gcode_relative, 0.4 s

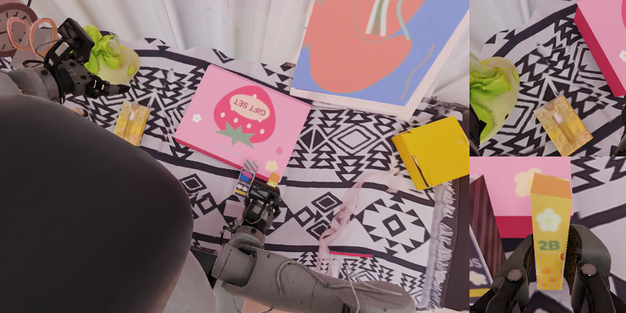R 332 -122 59, 87 11 -47, 13 -99 1, 25. L 356 335 251, 78 -24 -57, -29 -96 2, 121. Camera 182 -94 1009, 18 10 -98, 52 -86 1

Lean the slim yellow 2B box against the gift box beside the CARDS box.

T1 G91 G1 X-0.6 Y-0.1 Z-0.1 A-0.1 B0.1 C0.0 S37.7
